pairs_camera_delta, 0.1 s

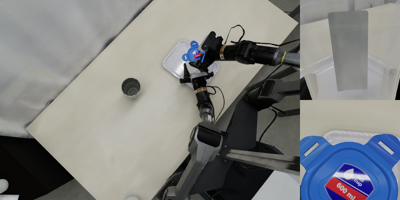R 208 -198 831, -53 -17 83, 54 -82 18, 99. L 208 -171 944, -21 -92 33, 98 -21 4, 66. Camera 965, -1 -18 -98

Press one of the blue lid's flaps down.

R: position x=+1 y=-4 z=-21 rotation rx=+0.4 ry=-1.2 rz=-7.2 grip=+1 | L: grip=-7
